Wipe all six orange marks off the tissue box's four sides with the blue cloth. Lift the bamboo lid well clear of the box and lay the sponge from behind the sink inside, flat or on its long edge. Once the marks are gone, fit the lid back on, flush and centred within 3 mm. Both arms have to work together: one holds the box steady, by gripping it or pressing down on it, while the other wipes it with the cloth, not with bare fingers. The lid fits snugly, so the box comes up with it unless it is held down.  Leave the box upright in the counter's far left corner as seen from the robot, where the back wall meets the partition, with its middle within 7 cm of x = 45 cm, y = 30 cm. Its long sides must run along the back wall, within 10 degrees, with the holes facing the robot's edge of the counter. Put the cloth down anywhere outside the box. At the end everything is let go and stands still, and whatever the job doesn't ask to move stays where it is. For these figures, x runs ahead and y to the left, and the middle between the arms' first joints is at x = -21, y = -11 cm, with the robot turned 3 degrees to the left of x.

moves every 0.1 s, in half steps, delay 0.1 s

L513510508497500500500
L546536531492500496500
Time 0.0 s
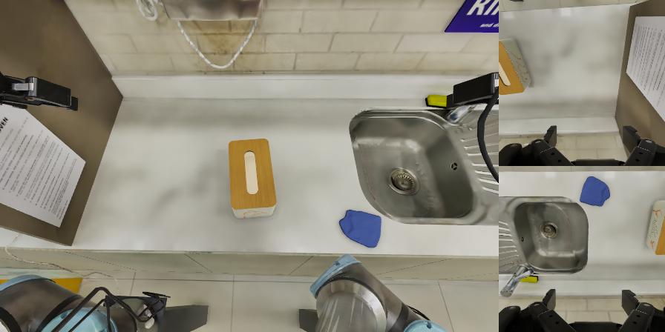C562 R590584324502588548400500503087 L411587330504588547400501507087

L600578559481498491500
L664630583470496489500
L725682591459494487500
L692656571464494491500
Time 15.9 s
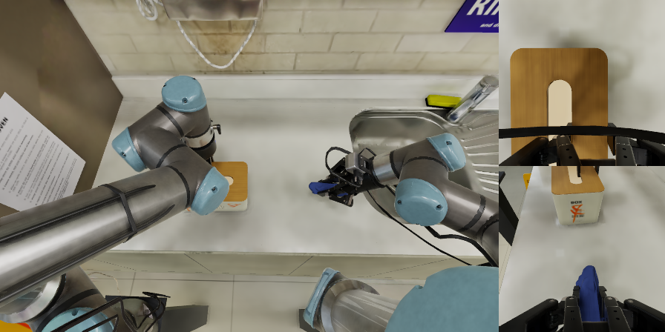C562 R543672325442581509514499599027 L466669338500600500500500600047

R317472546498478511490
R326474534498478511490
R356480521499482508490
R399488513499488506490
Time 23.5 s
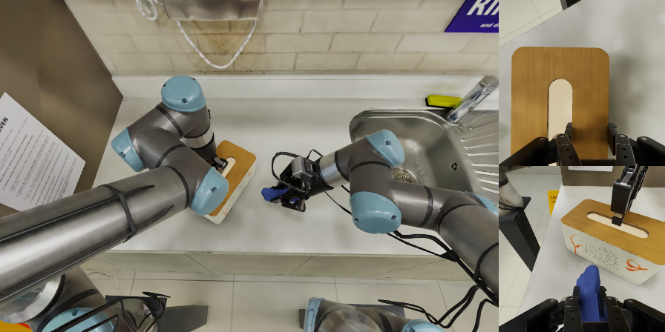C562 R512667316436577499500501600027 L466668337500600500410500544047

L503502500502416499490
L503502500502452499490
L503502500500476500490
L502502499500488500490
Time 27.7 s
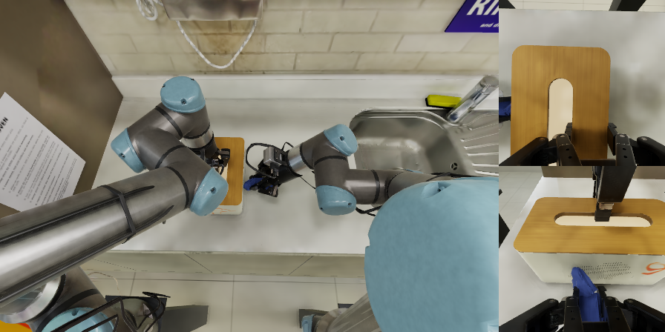C562 R497681332436577501501500600027 L466669338500600501400500500047

R500500549 L503500498
R497500548 L503500498
R499500547 L503500498
R497498548 L503500498
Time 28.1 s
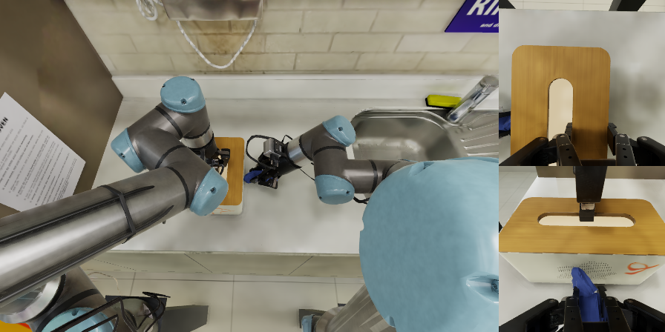C562 R497681338436577501501500600027 L466669338500600501400500500047

R498498550 L503500498
R498498550
R498498550 L503500498
R498498550 L503500498
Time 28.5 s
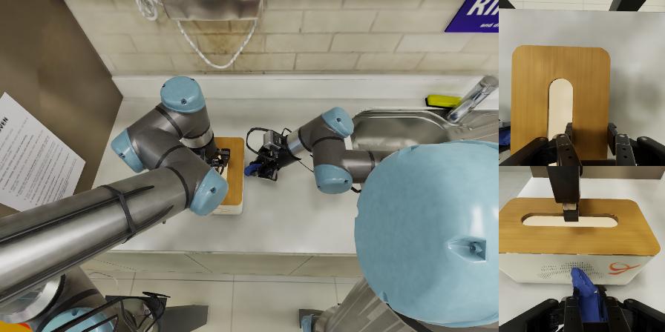C562 R498681344436577501501500600027 L466669338500600501400500500047

R499498547
R499498547
R499498547
R499498547
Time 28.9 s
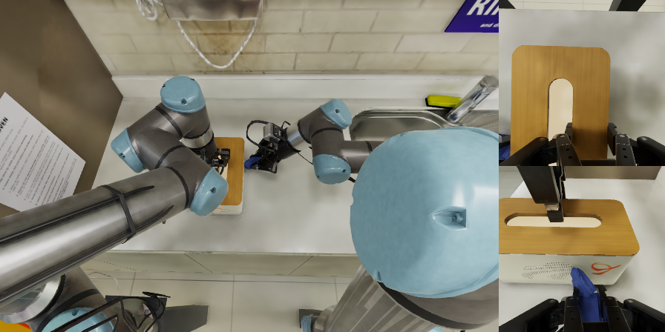C562 R498680350436577501501500600027 L466669338500600501400500500047

R500498549
R499500547
R508492536
R517484525
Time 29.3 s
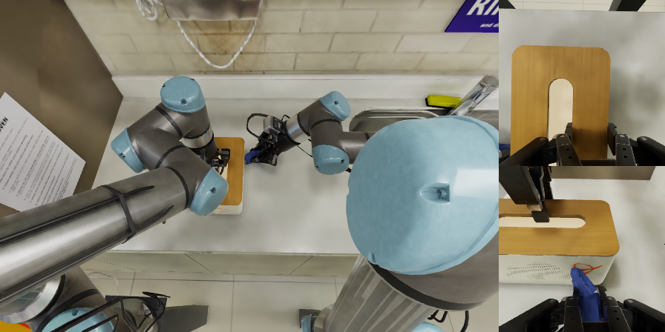C562 R498680356436577501501500600027 L466669338500600501400500500047

R525476514
R532472507
R535466505
R536464502
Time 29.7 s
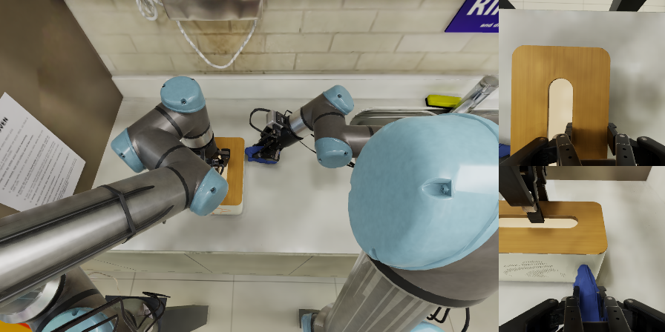C562 R500678358436577500501501600027 L466669338500600501400500500047

R536464502
R533466501
R534466500500498500490
R534466500
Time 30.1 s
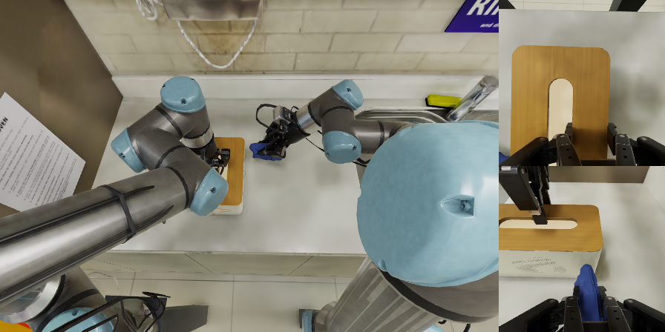C562 R504674358436577500501501600026 L466669338500600501400500500047

R536464502
R536464502
R537464501
R530470501
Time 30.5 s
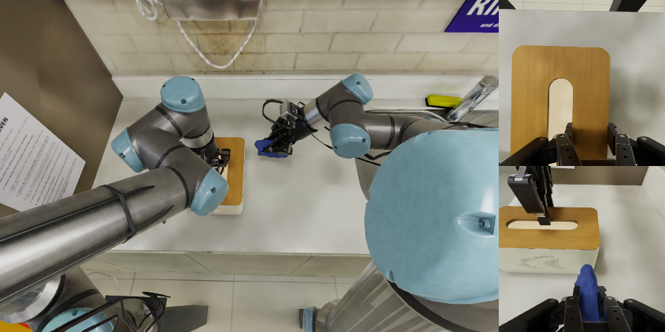C562 R508670359436577500501501600026 L466669338500600501400500500047

R520480501
R512488499
R507492500
R503496500
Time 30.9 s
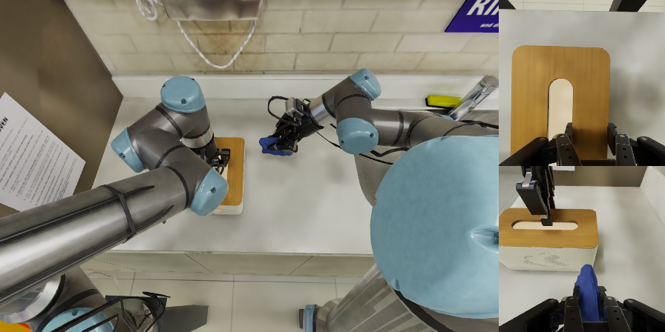C562 R511667359436577500501501600026 L466669338500600501400500500047

hold
hold
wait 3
L502498499499484498490
L502496499499468498490
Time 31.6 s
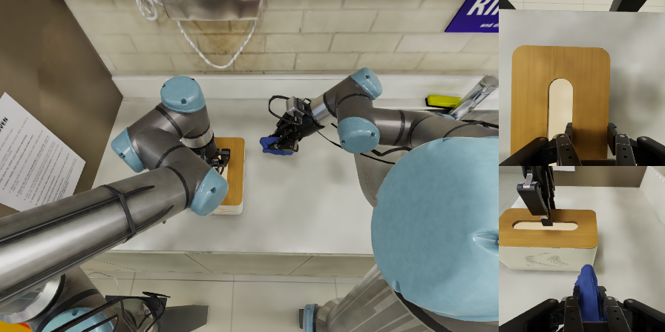C562 R512667359436577500500500600026 L466669338500600501400500500047

L502496499500424500490
L500496500500386500490
L500496500500354500490
L500496500500334500490
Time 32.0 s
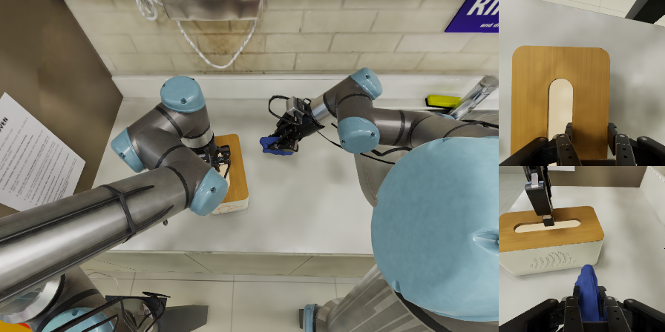C562 R512667359436577500500500600026 L466669337500600500404500474047

L500496500500326500490
L501496502500324500490
L501498502500330500490
L501498502500338500490
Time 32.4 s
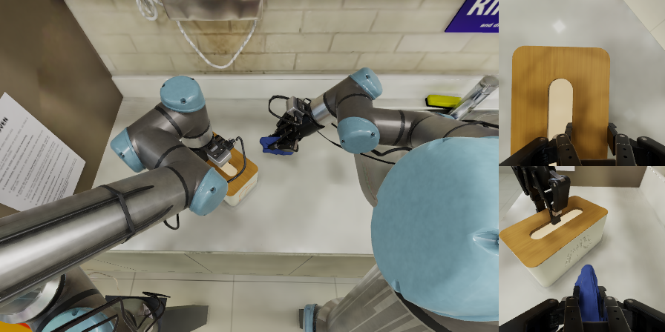C562 R512667359436577500500500600026 L466668337500600500442500419047

L501500502500378500490
L503502500500418500490
L503502500500454500490
L503502500500476500490
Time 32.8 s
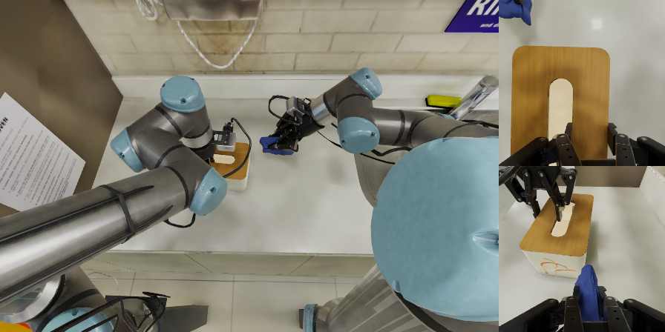C562 R512667359436577500501500600026 L466669337500600500492500400047

L503502500500488500490
L502500499
hold
hold
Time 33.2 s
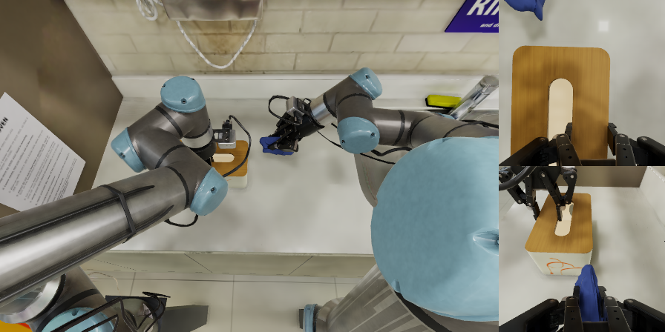C562 R512667359436577500500500600026 L466669338500600500500500400047

hold
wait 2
R494510499
R490522500
R486532500
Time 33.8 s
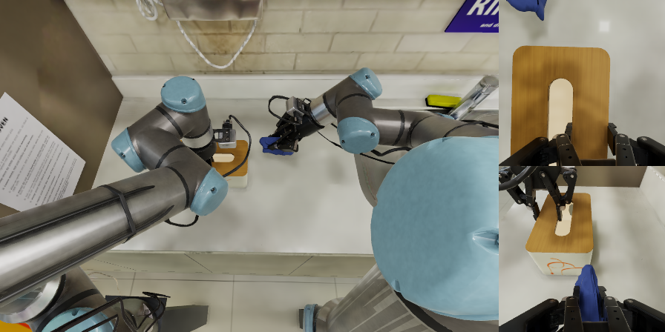C562 R511667359436577500500500600026 L466669338500600500501500400047

R481538501
R478542501
R478544501
R478544501
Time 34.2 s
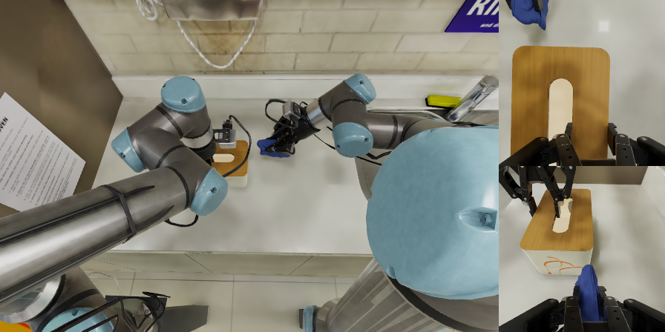C562 R509671359436577500500500600026 L466669337500600500501500400047

R478544501500502500490
R477544499
R477544499
R477542499
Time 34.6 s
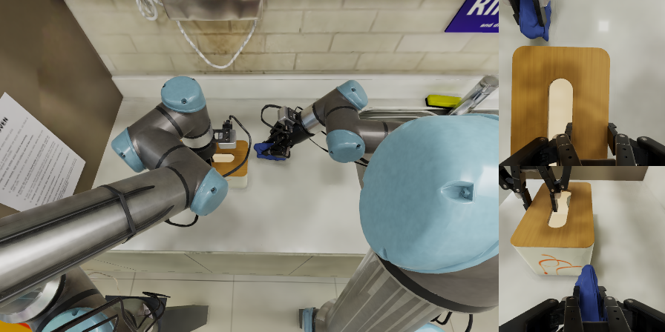C562 R507677359436577500501500600026 L466669337500600500500500400047

R476534497
R474524494
R471516491
R471510486
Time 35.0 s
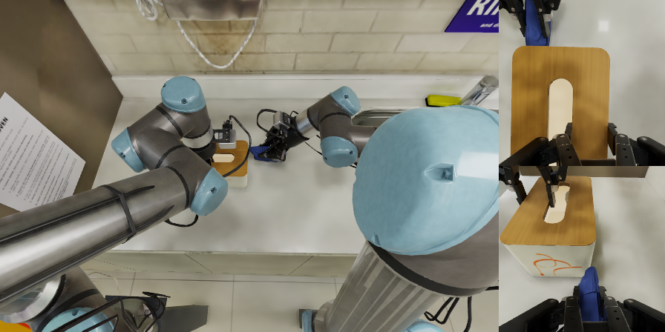C562 R504680359436577501501500600026 L466669337500600500500500400047

R477508477
R481508469
R488506462
R492504457
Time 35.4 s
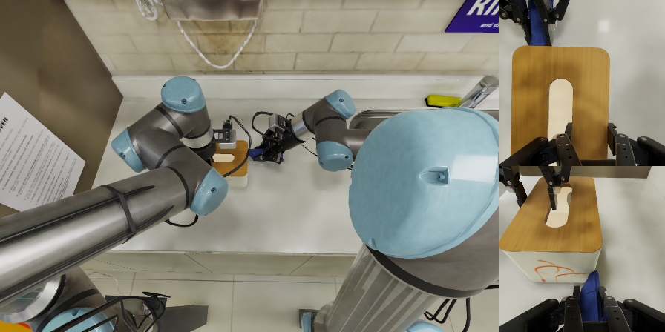C562 R501681357436577501501500600026 L466669337500600500500500400047

R494500453
R497498451
R498498448
R496498446
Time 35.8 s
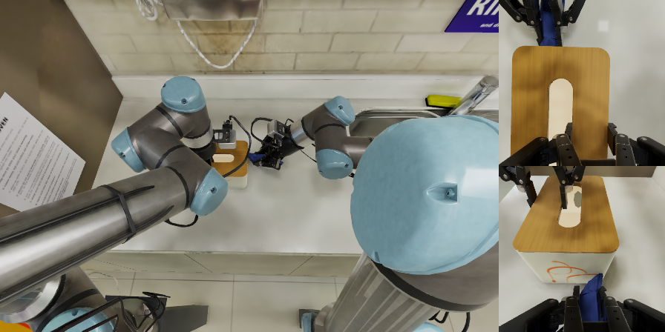C562 R500682352436577501501500600026 L466669337500600499500500400047

R496498446
R498498448
R498498448
R499498450
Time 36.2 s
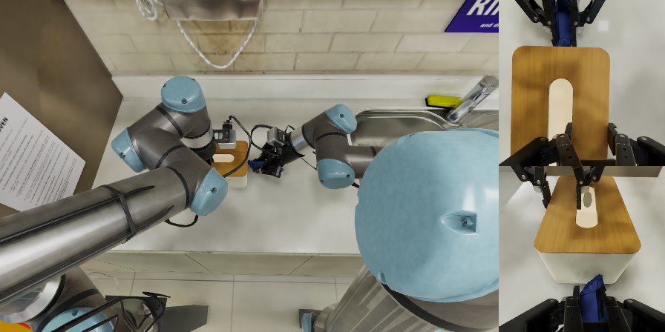C562 R500682346436577501501501600026 L466669337500600499500499400047

R497498451
R505492465
R509484479
R517476496
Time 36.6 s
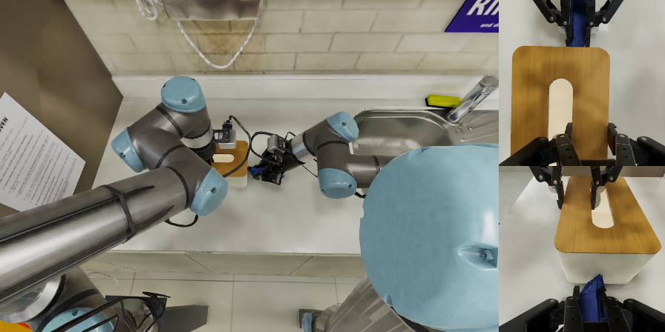C562 R500681340436577500501501600026 L466669337500600499500499400047

R522470507
R525466514
R528464522
R529462524
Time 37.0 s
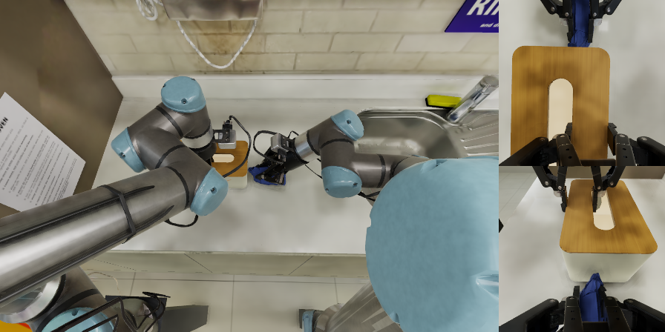C562 R502679340436577500501501600026 L466669337500600499500499400047

R530462525
R530462525
R529462524503498500490
R529462524
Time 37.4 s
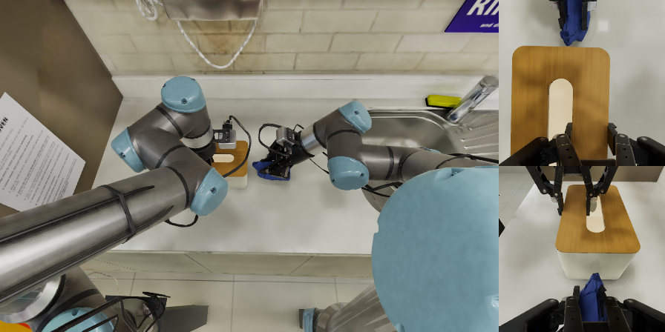C562 R506674343436577500501501600026 L466669337500600499500499400047

R529462524
R529462524
R529462524
R524468520
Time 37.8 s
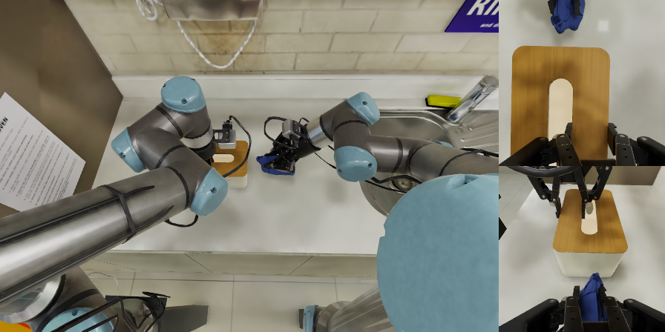C562 R509670345436577500500500600026 L466669337500600499500499400047

R519476516
R512484511
R507490507
R506492505
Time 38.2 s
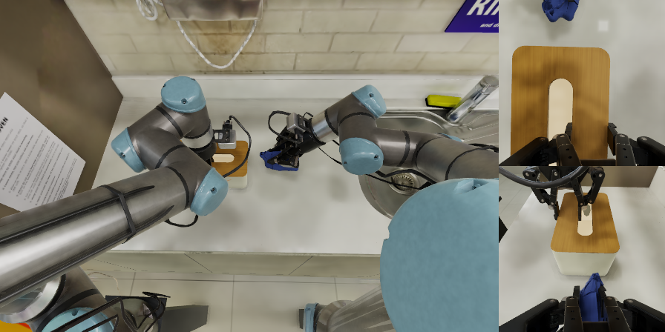C562 R511668347436577500500500600026 L466669337500600499500499400047

R505494504
R502496503
hold
hold
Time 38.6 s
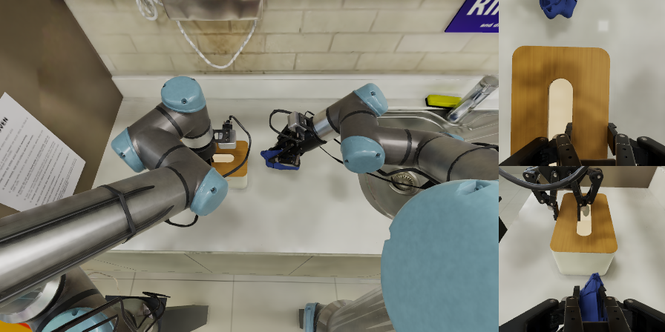C562 R512667347436577500500500600026 L466669337500600499500499400047

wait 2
L501498502502484499490
L501496502502468499490
L501496502502424499490
L498496501500386500490
L500496503500354500490
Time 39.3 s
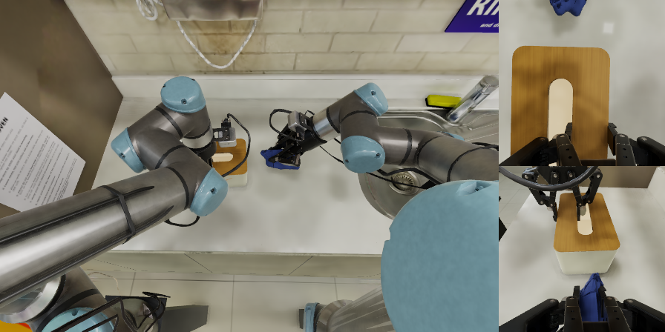C562 R512667348436577501500500600026 L466669337500600500514500401047

L500496503500334500490
L501496502500326500490
L501496502501324502490
L501496502503330500490
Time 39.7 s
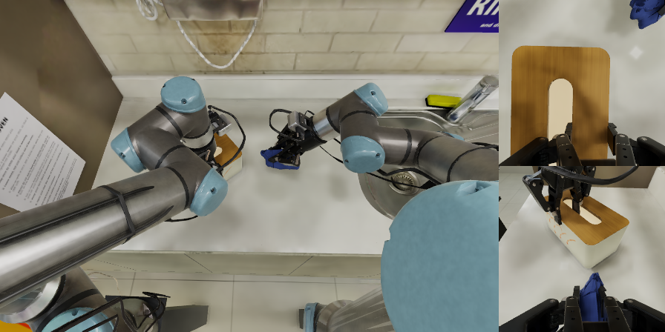C562 R512667348436577501500500600026 L466669337500600499570500428047

L502496503503338500490
L502498503503378500490
L502500503502418499490
L502502503502454499490
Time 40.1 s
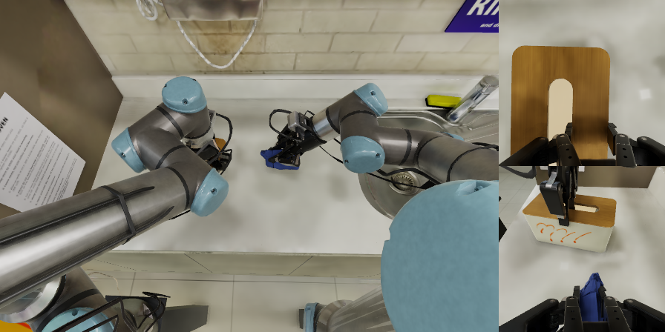C562 R512667347436577500500500600026 L466669337499600499599501485047

L502502503502476499490
L500502503500488500490
hold
hold
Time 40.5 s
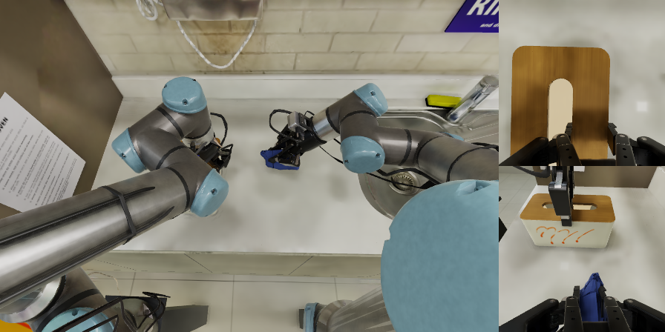C562 R512667347436577500500500600026 L466669337500600500600500499047

hold
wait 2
R490504502
R478508503
R467512506
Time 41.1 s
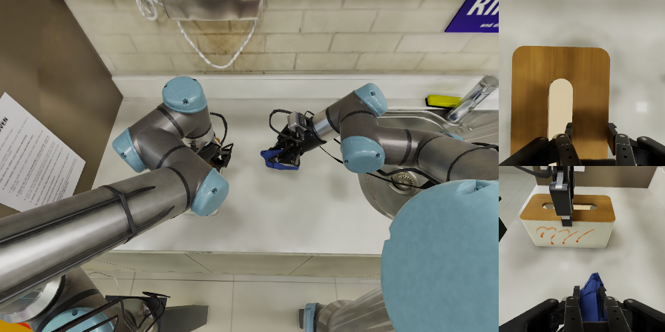C562 R511667347436577500500500600026 L466669337500600500600500500047

R460514506
R456516507
R454516508
R454514508
